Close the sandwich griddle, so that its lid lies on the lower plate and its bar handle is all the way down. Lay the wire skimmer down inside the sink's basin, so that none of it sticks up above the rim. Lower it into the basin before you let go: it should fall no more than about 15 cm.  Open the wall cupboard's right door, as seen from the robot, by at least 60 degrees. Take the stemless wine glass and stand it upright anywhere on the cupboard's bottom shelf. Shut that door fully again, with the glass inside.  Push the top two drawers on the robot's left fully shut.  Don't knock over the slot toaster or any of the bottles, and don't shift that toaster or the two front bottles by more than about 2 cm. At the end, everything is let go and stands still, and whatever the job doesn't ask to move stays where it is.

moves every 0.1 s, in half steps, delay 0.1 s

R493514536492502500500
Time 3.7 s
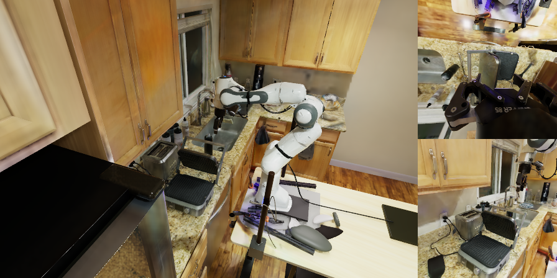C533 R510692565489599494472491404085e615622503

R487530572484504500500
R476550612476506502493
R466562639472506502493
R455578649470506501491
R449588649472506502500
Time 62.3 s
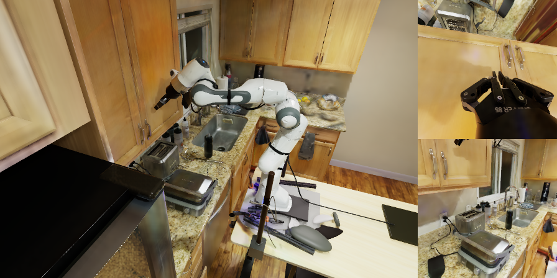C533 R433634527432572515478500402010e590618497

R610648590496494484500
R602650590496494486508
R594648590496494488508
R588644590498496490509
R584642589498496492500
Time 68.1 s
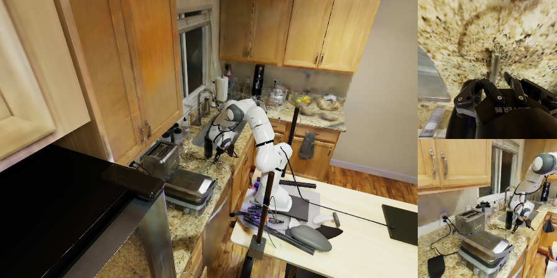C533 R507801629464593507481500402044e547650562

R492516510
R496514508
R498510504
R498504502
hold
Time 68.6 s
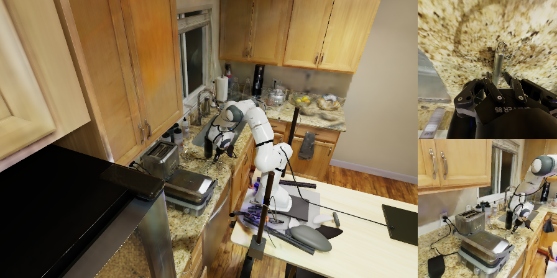C533 R506804630464593507480500402044e547652563

R500496498
R500494498
R502496498
R502496498
R502496498
R502496498
R502496498
R502496498
R502496498
R502496498
R502496498
R502496498
R502496496
R502496496
R502496496
R502498496
R502498496
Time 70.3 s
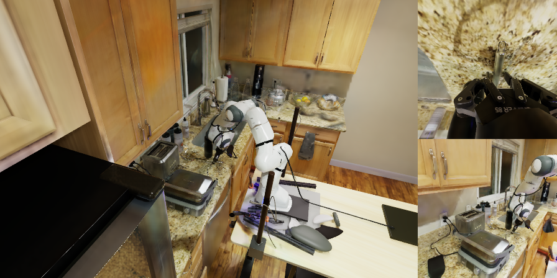C533 R506803630464593507480500402044e547652563

hold
hold
hold
hold
hold
R498502500500500500460
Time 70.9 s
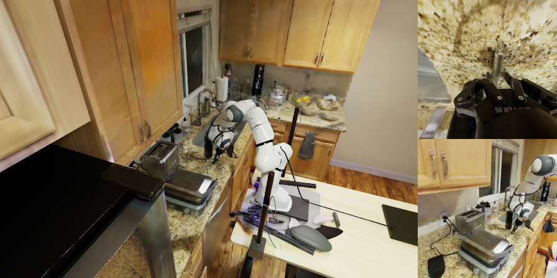C533 R507803630464593507480500402044e547651563

R498502500500500500460
R498502500500500500460
R498502500500500500469
R498502500500500500480
R498502500500500500480
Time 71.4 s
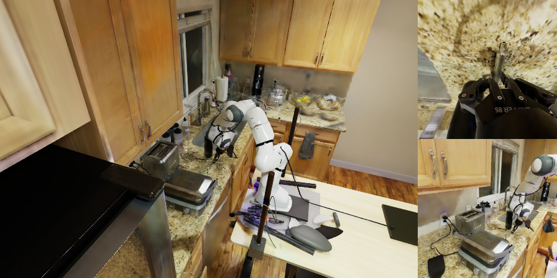C533 R507803630464593507480500402020e547650562

R498502500500500500480
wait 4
R502478500
R504456498
R510412496500500502490
R516372492
R518338486498504506490
R518316480498506508490
R520308472496506510490
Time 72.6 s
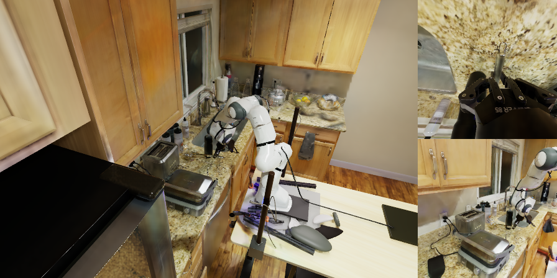C533 R508785633463592510480503402020e553640555

R523308468496506510490
R525312470496508512490
R526316476496510512490
R524336482496510512490
R524356488496510512490
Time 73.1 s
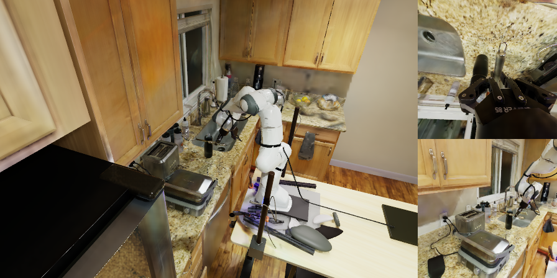C533 R511753632457589512477502403020e566625539

R518404488496508508490
R514448488496506502490
R510480488496504500490
R506496490494504498490
R504496494496504498490
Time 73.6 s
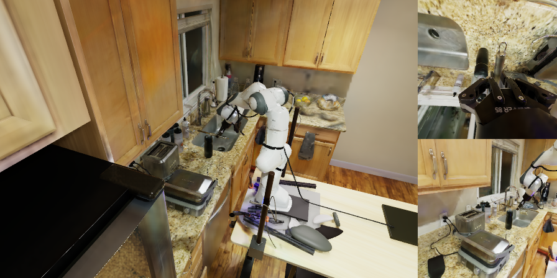C533 R513742631453587513475501403020e574620531

R502494498
R502492500
R502492500
R500492500
R500494500
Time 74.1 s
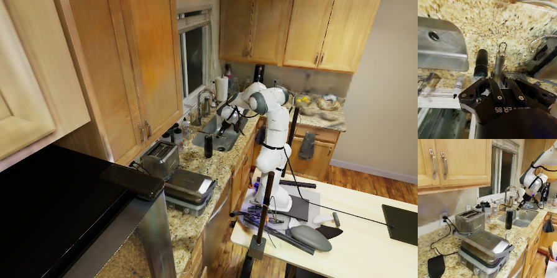C533 R513741631455588513473500404020e575620531

hold
hold
hold
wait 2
R515482530498510500490
R531462561498520500490
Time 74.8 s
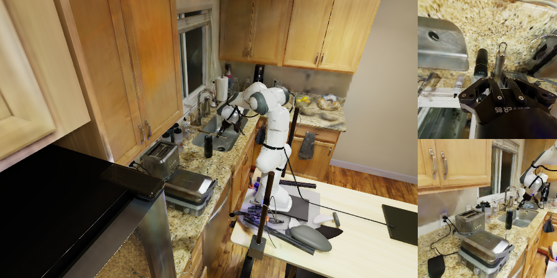C533 R514741631455588513472500404020e575620531

R542460599496534500490
R546466623492544502490
R546496637488550502490
R541528647486554500490
R535564651484554496490
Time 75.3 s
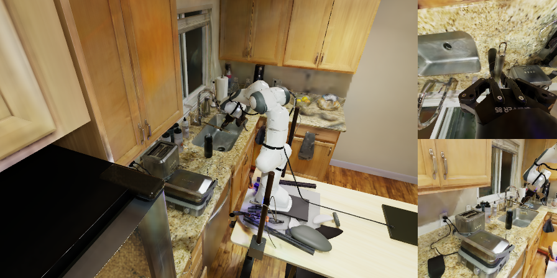C533 R523733648457588521448495415020e574622535

R527586652482554496490
R517604648478550496490
R513614646478548498490
R508626642478544500490
R502636636478542502490
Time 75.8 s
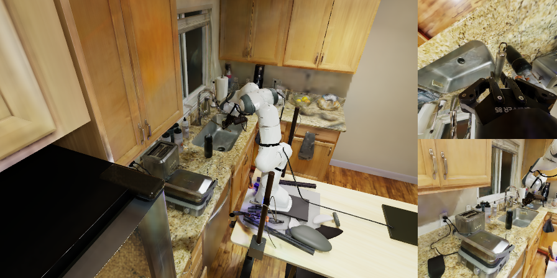C533 R529747669467592522424487437020e564633552

R494650626478536504490
R488660616478530504490
R478670604478524506490
R472678594478520506490
R467686581480516508490
